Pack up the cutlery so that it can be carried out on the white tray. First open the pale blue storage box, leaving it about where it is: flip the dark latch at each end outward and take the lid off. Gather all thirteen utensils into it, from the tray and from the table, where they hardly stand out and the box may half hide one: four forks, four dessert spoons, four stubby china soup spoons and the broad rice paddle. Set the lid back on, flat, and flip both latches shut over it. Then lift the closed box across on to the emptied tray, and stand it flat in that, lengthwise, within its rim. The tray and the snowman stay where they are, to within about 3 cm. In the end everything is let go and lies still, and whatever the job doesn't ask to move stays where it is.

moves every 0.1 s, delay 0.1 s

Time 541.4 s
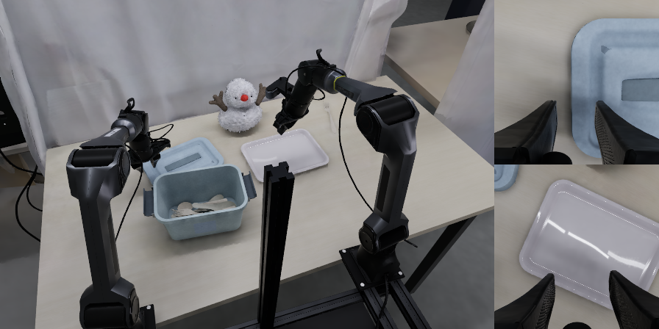C546 R530673454480595523568497573048 L420696434488597522585499553035

R557524554500526503500
R557526553501525503500
R558528552501525502500
R558530552501525502500
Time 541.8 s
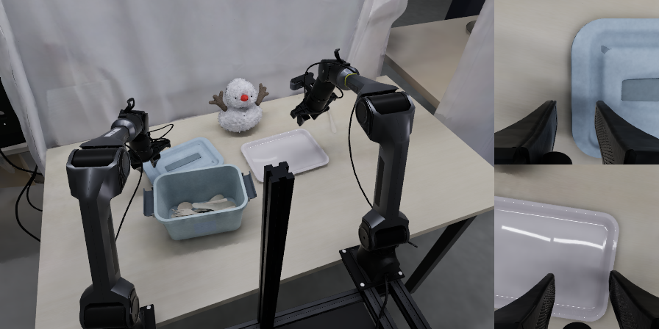C546 R548680471485594529586498551048 L420696434488597522585499553035

R559531551501526501500
R559532550501525501500
R558532548501525501500
R548530539501521501500
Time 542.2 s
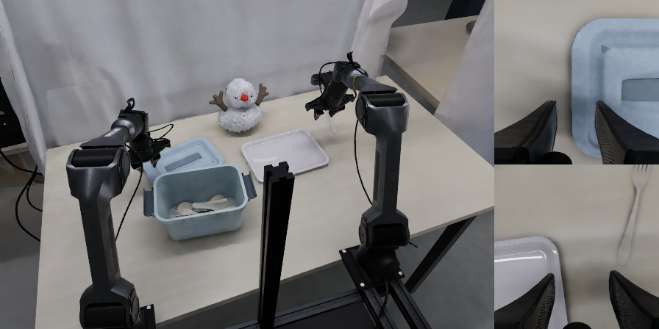C546 R566689488492594534597499525048 L420696434488597522585499553035

R540529531500519501500
R524520517499512500500
R513512507499506500500
R507506500
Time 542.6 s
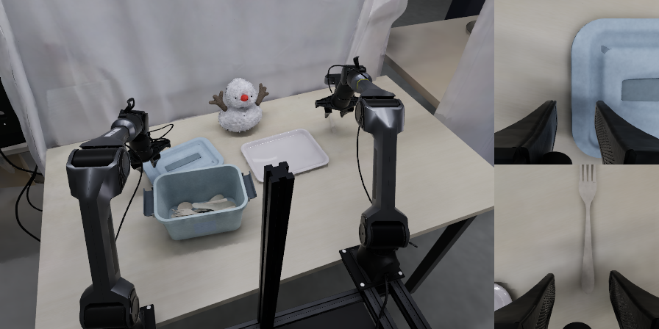C546 R576697498498593537600499507048 L420696434488597522585499553035

R505505498
R505505498
R505505498
R504505498
R503504498
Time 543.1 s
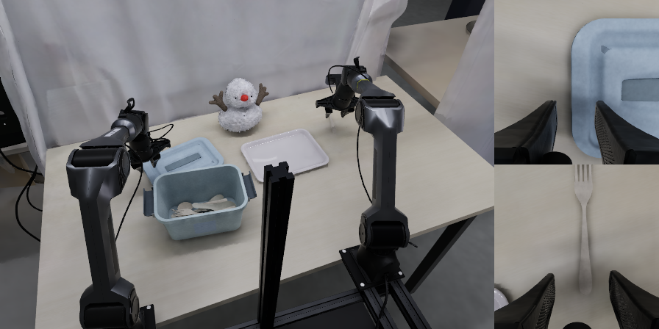C546 R577697498499593537600499506048 L420696434488597522585499553035

R501502499
hold
hold
hold
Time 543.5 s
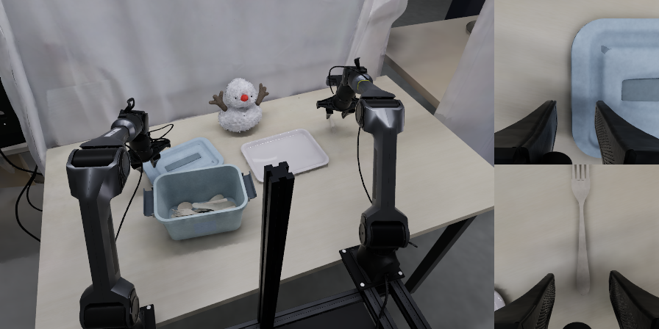C546 R578698498499593536600499505048 L420696434488597522585499553035

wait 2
R501512504
R502524509
R502531510
R501531511501499500500
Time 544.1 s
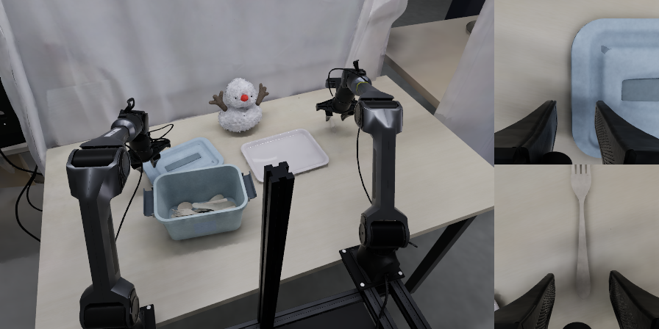C546 R578703499499594534600499506048 L420696434488597522585499553035

R501523510
R500515509
R500508508503500500500
R500504507503501500500
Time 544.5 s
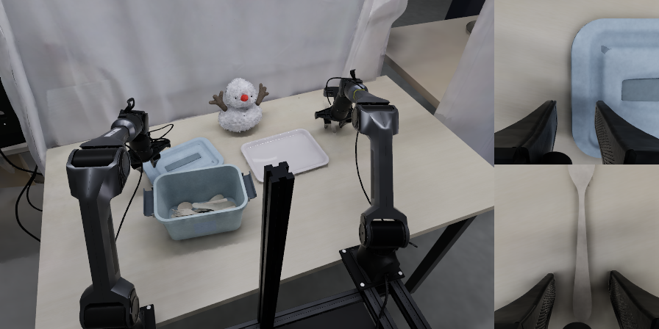C546 R578711500499594533600499507048 L420696434488597522585499553035

R500504505
R500504503
R499503503
R499504502
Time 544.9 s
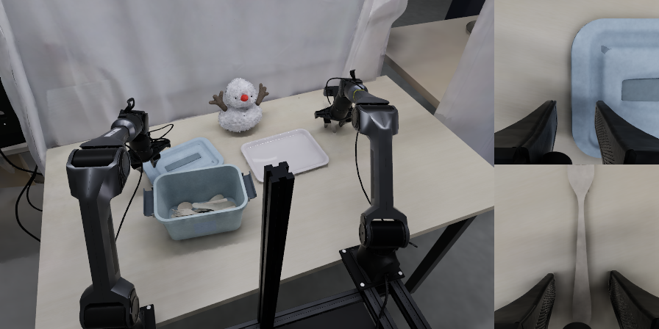C546 R578711501499594535600498507048 L420696434488597522585499553035

R499504502501500501460
R499504502501500501460
R500504501501500501466
R500503499500500500486
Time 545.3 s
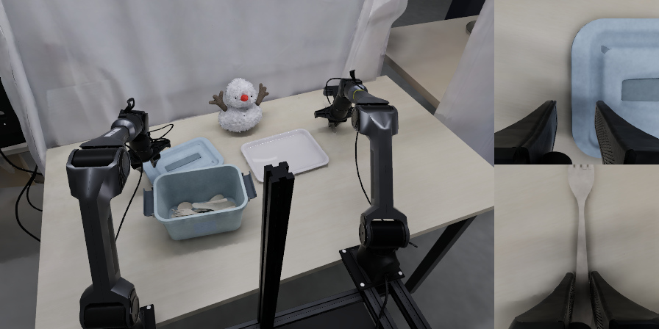C546 R578711502499593536600498507013 L420696434488597522585499553035

R500503498499500500488
R500503498499500500488
R500503498499500500488
R500503498
R500503498
R500503498
R500502498
R500502498
R500502498
R500502498
R500502498
R502488501
R504473503
R497464494503494500490
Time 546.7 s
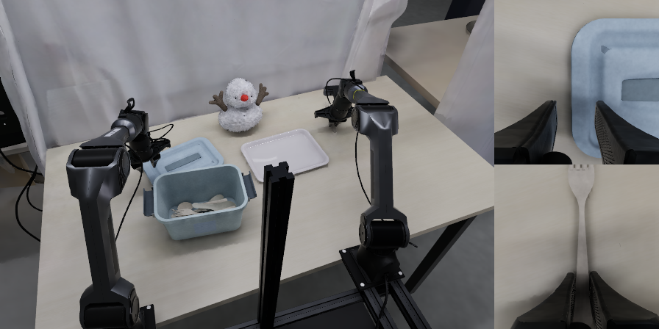C546 R578711502499593536600498507013 L420696434488597522585499553035

R489456485507487501490
R473453470510481501490
R460451461511477502490
R451454455510476501490
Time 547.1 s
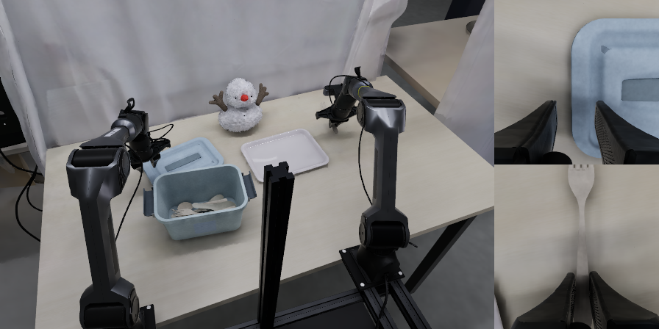C546 R575704492493594535598500520013 L420696434488597522585499553035

R444456453508475501490
R441458452507476501490
R442459451506477501490
R443461451505478501490
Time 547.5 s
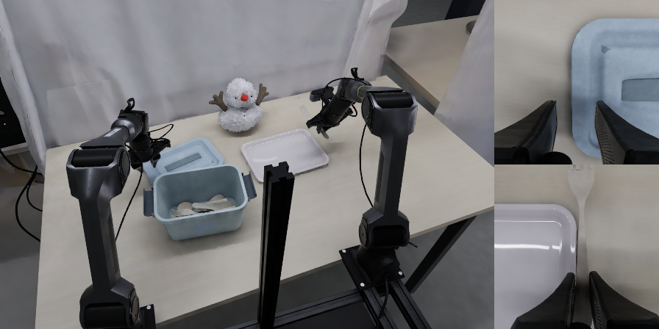C546 R559695474482592534589501545013 L420696434488597522585499553035

R443462450505478501490
R442463449504478501490
R441464447503477501490
R440465446502477501490
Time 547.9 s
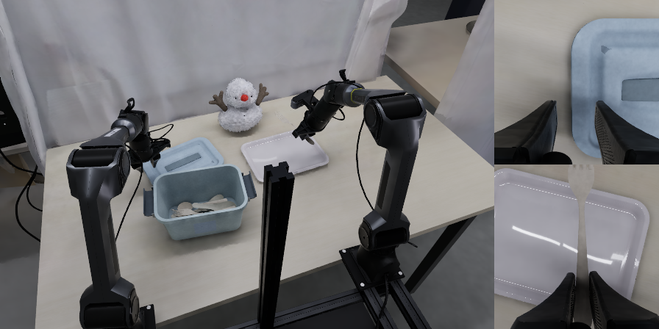C546 R542686457474592531576500565013 L420696434488597522585499553035

R441466445502477500490
R441466445502477500490
R442467445502477500490
R442468445501477500490
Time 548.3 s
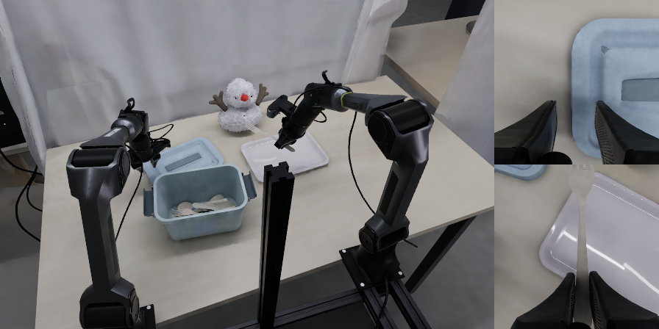C546 R522678439467592523556500583013 L420696434488597522585499553035

R441468446501477500490
R439467447502476500490
R438467448502476500490
R436476447502476499490
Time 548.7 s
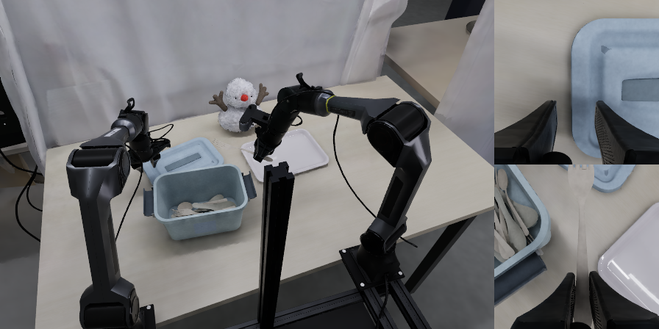C546 R503672422464593512532500595013 L420696434488597522585499553035

R434486447501476497490
R443513456500480494490
R453534466500483491490
R471550481501489490490
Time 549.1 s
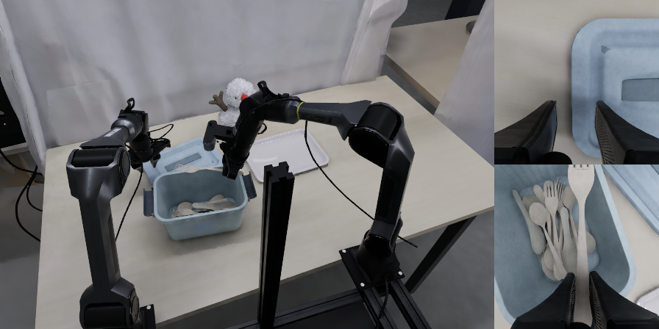C546 R483673405467594502507501600013 L420696434488597522585499553035

R483554492502493490490
R489541500503497494490
R492529502502499496490
R494515502
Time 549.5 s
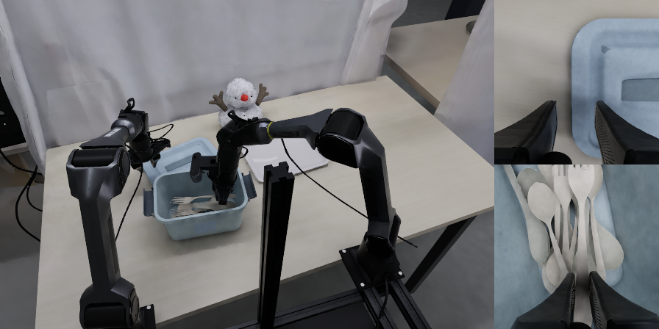C546 R479693401480598498499501600013 L420696434488597522585499553035

R494506502
R493498502503500502490
R494496501
R495496500502499501520
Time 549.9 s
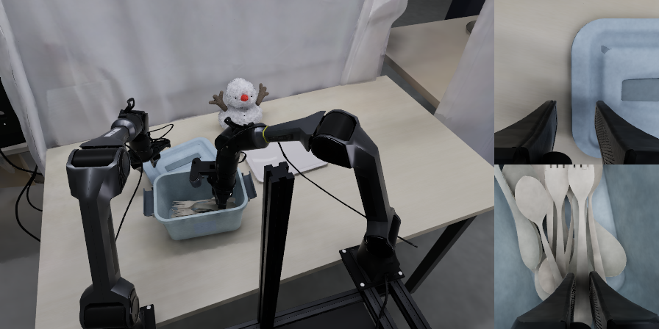C546 R479697402482598499500501600013 L420696434488597522585499553035

R495495500501499501520
R495495499501499501515
R495495499
R496496499
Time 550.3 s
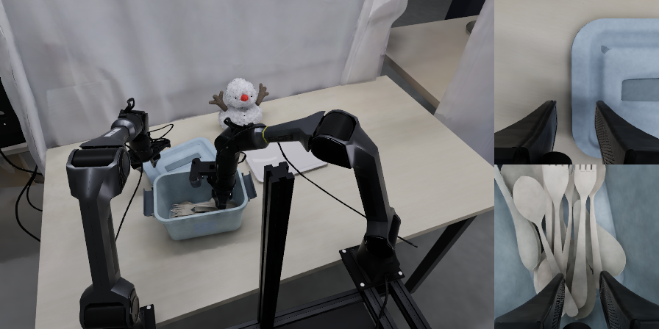C546 R479697402482598500500500600031 L420696434488597522585499553035

R496496500
R497496501
R498496501
R500497500
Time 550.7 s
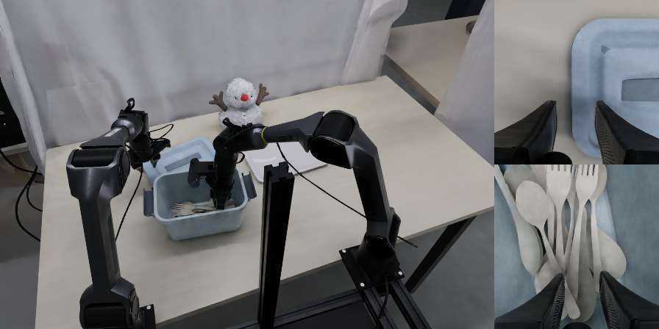C546 R478696402481598500499499600031 L420696434488597522585499553035

R501483500499509502500
R502468499497517504500
R509452500495527506500
R517442501493533508500
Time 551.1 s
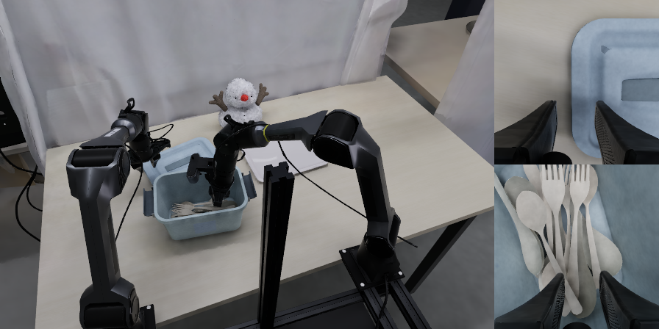C546 R478692402479598501510501600031 L420696434488597522585499553035

R527445502491537509500
R535453504490538509500
R541466505489539510540
R544474505488538510540
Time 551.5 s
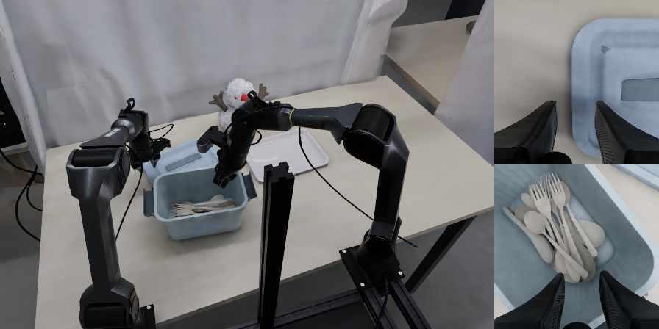C546 R486674403471596504546510588038 L420696434488597522585499553035

R546484506489538511531
R544490507490538512512
R543501508492538513500
R542508509493539513500
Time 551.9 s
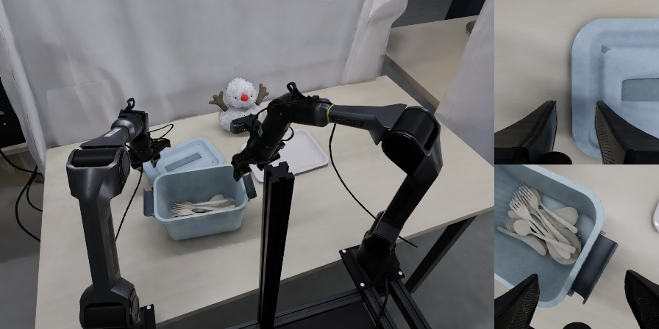C546 R501669404464593507576524560076 L420696434488597522585499553035

R536517509495536513500
R530523508496533512500
R517516506499521509500
R507506505500511506500
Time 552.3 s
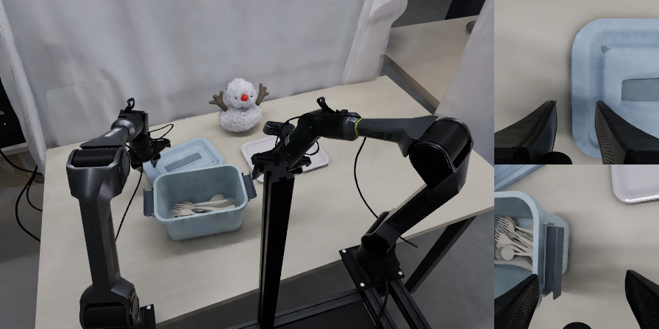C546 R513676405459590516589536526076 L420696434488597522585499553035

R501498504501505504500
R500497504501503503500
R501498503501502502500
R501498502
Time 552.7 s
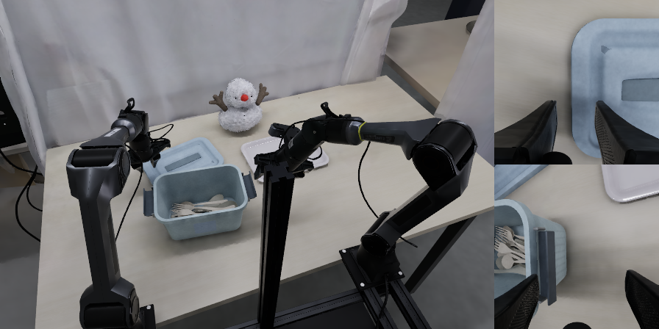C546 R514677406457589519590539521076 L420696434488597522585499553035

R501499502
hold
hold
hold
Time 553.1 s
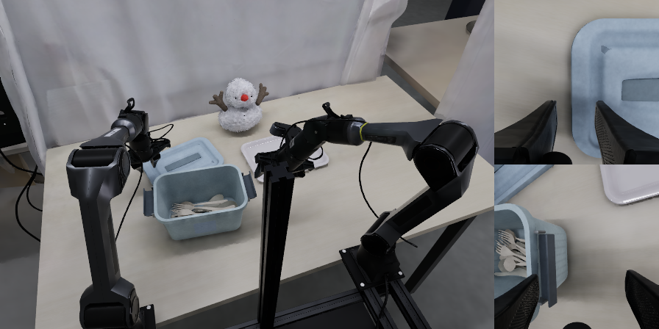C546 R514676406456588520589540520076 L420696434488597522585499553035

hold
L499514504
L497529508500498500500
L497534509
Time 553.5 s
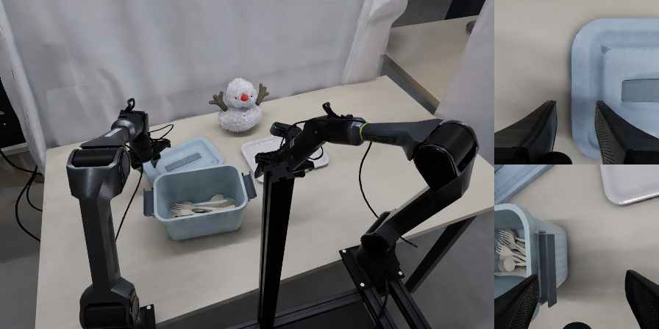C546 R514676406456588520589540521076 L420698434488597522585499553035

L497533507
L497522505
L497515503
L497509501
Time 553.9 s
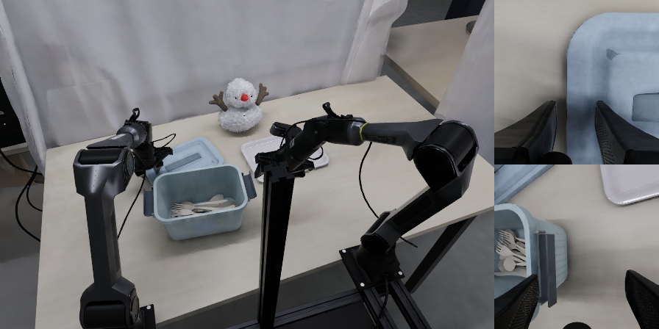C546 R514676406456588520589540521076 L420707436488597521584499554035

L498505500
L498504500
L498503500
L498503500
L498503500
L499503500500500500466
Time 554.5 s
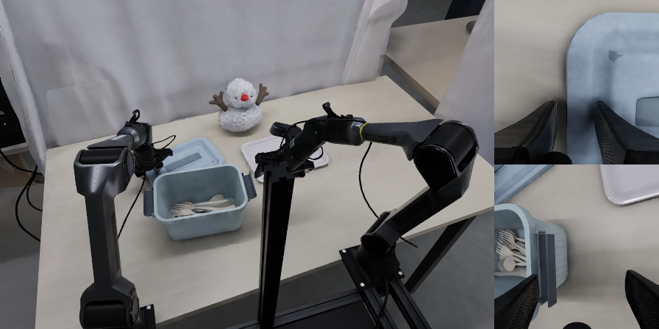C546 R514676406456588520589540521076 L420708436488597522584499554035

L499502500500500500466
L500501499499500500480
L500501499499500500484
L500501499499500500484
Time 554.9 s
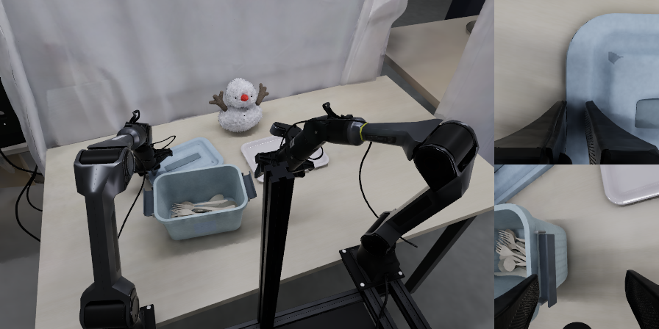C546 R514676406456588520589540521076 L420708437487597522584499554017

L500501499499500500484
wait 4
L500487500
L501474500
L498450500502502500490
L495428502505503500490
L490411500509505500490
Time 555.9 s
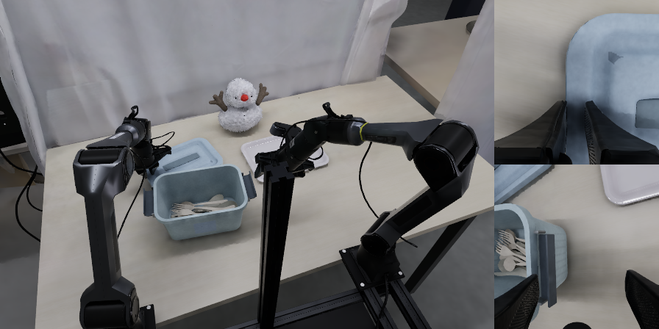C546 R514676406456588520589540521076 L419703435487598518584502554017

L487405497511506499490
L495415479509507498490
L504425464508508497490
L522447448506508498490
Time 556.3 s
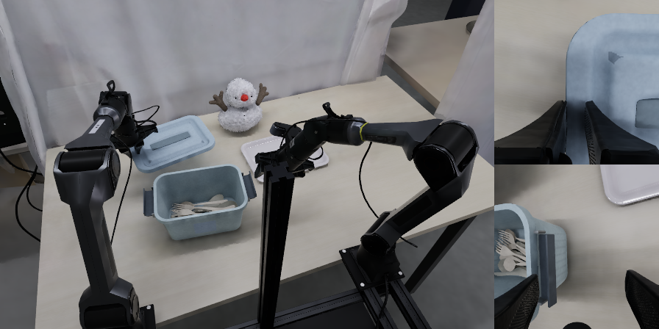C546 R514676406456588520589540521076 L414677431488596525587498550017

L536467437504509499490
L546488435502509500490
L549498438503510501490
L546504445502511501490
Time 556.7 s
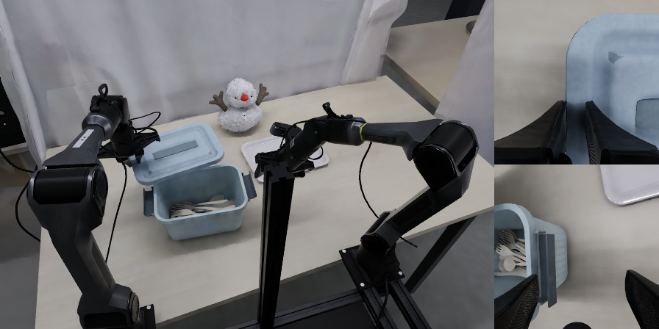C546 R514676406456588520589540521076 L424669410491596525591498541017

L541508450501513501490
L530510466500514500490
L520511480500515499490
L512504493502510499490
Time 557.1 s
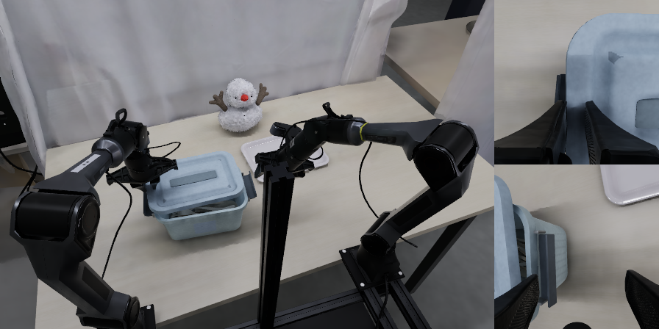C546 R514676406456588520589540521076 L435673393493597522596501528017

L508498500504506499490
L507494503505503498490
L507493503505502498490
L507493503504502498490
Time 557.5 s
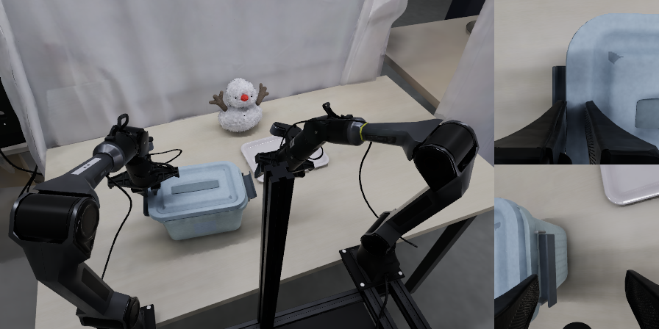C546 R514676406456588520589540521076 L436675392493598521597502522017

L507494503504501498490
L506495503503501498490
L503497502
L501498501
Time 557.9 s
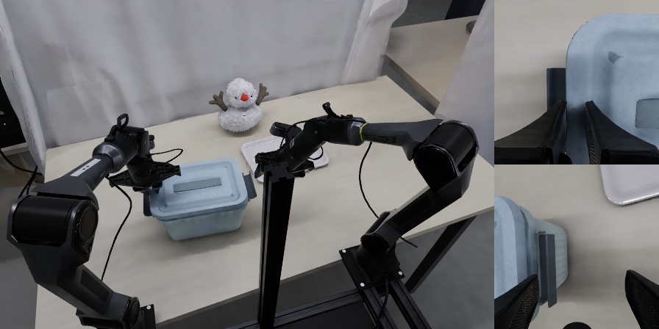C546 R514676406456588520589540521076 L437674392495597524598500521017

hold
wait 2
L500502499
L501505498
L501507498
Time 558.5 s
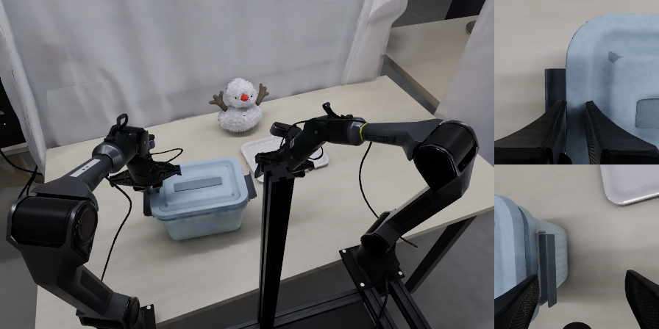C546 R514676406456588520589540521076 L437674393495597524598499521017

L501508499
L501508500
L500509500
L500509500
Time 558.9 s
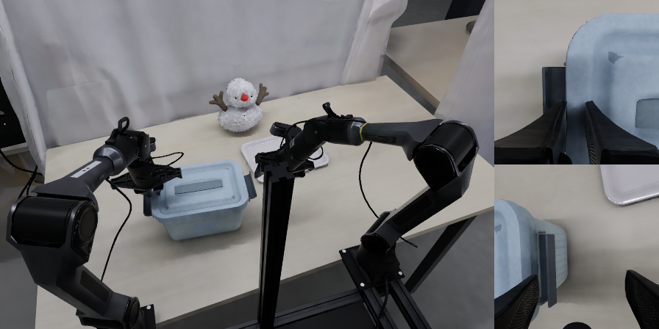C546 R514676406456588520589540521076 L438676392496597525598499521017

L500510500
L500509500
L500509500
L500507500
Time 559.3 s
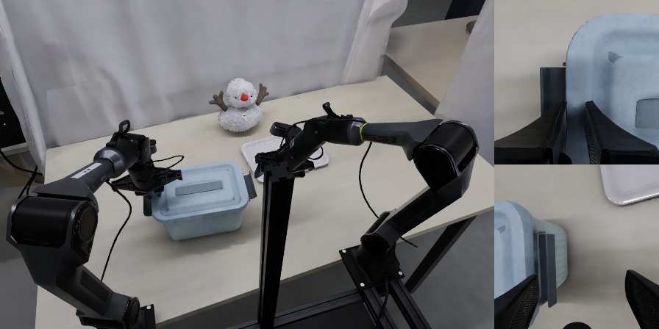C546 R514676406456588520589540521076 L438677392496597526598499520017

L500506500
L500505500499499500516
L499505500499499500516
L499505499499499501513
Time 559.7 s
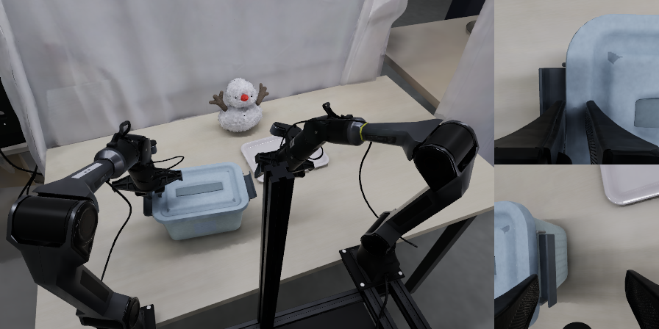C546 R514676406456588520589540521076 L438678392496596526598498520024

L499506498
L499505498
L499503499
hold
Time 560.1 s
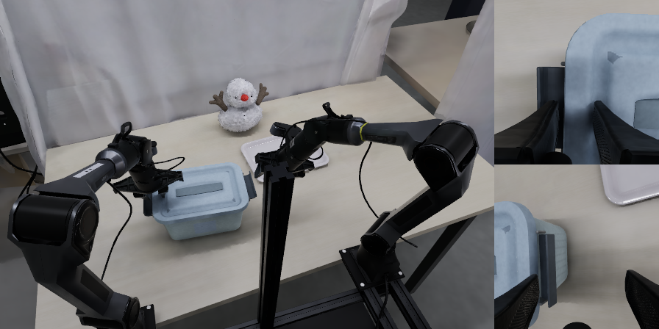C546 R514676406456588520589540521076 L438679392496597525598498522032

L499497500
L499493499
L500489500500500499505
L501485502500501497505
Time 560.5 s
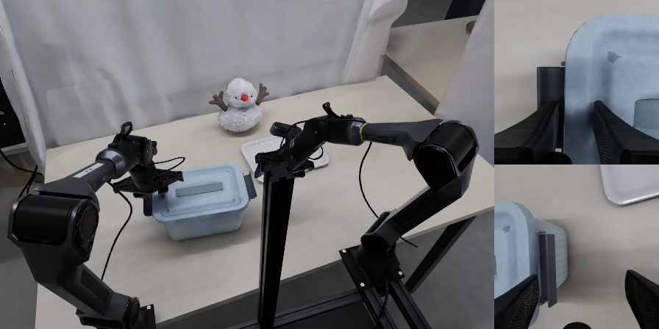C546 R514676406456588520589540521076 L438679392496597525598499521033

R489501498500500502500 L500484503502501493508
R479502495499500504500 L500484502504501490506
R472504494499501505500 L496485500507500484517
R470506494498501505500 L493484499511500480515
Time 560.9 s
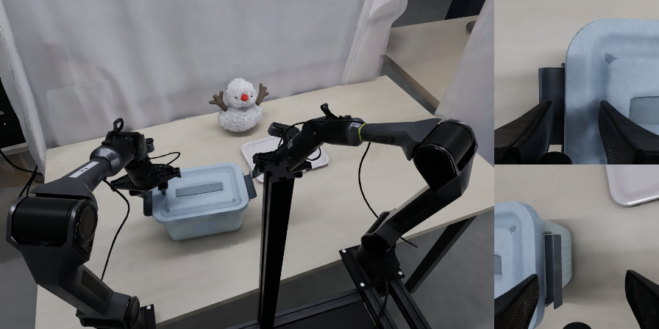C546 R511676406454587520588542521076 L438676392502597526597492521044

R473506496498501505500 L492490499514499476523
R476505497499500505500 L493495501515499475516
R479506498499500504500 L497502503513500478515
R480506498499500503500 L500506504511500481508
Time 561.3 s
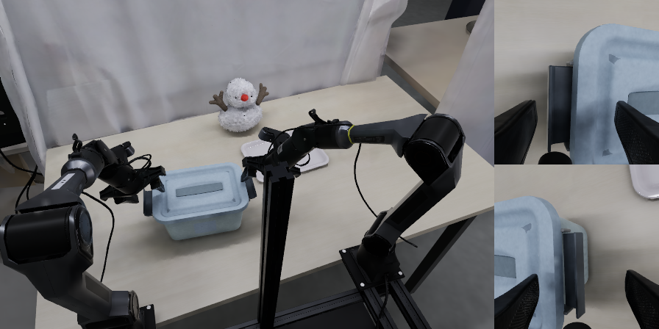C546 R504679404451585519587546519076 L435676391526590536591465522072

R483508498499499503500 L504511504508500487506
R485508498 L506517504505500490500
R489505499 L504511504504500494500
R493504498 L502504504503500497500
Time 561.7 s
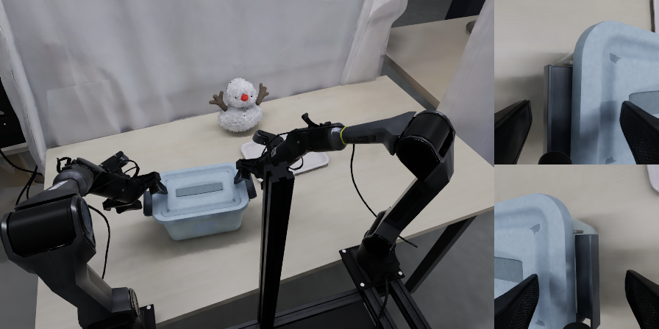C546 R500681404448583518585549519076 L436681391539582542585451519079

R496503498 L500498503
R496502498 L500497502
R497502499 L500497502
R497502498 L500497502
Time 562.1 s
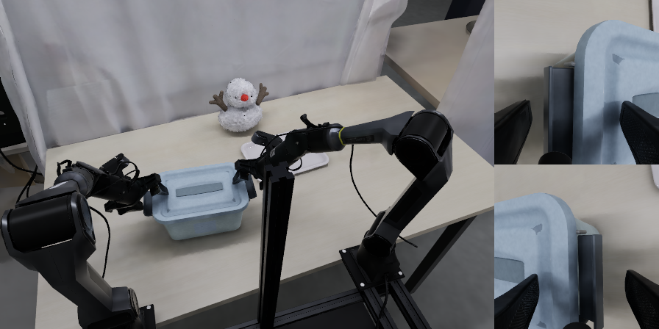C546 R499681404448583518585549519076 L436682392540581543584449518079

R497502499 L500497501
R498500500 L500498501
hold
R499499501
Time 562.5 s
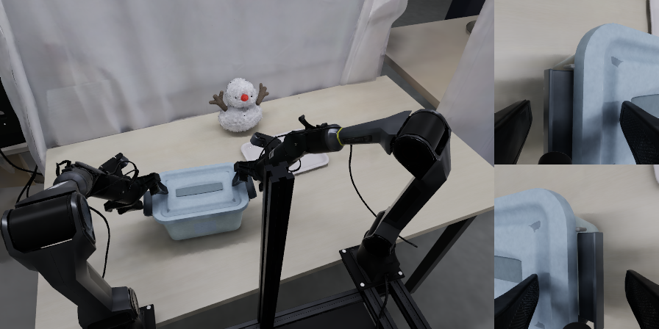C546 R498682403448584518585549519076 L436681392540581544584449518079

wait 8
R496500499 L504499501501500500500
R492500498501501500500 L508500502502499500500
R490500498 L509500502503498501500
R492500499502502500500 L510501501504498501500
R494500500 L508500501505497501494
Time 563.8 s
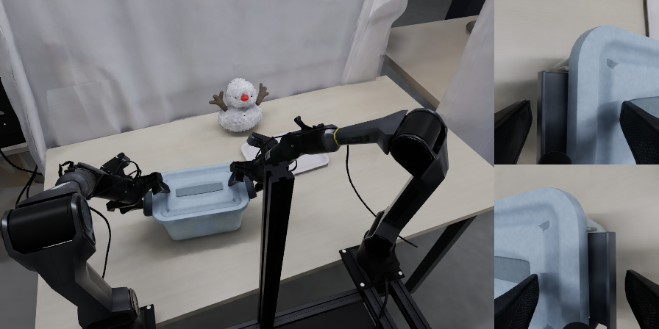C546 R496681403447583518585550519076 L438681393539580546584449518079

R495500500502501500500 L507499500505497501494
R497499500502501500492 L506498500506497501492
R498498500503501500492 L505498500506497501494
R499498500503501499490 L505497499506498503491
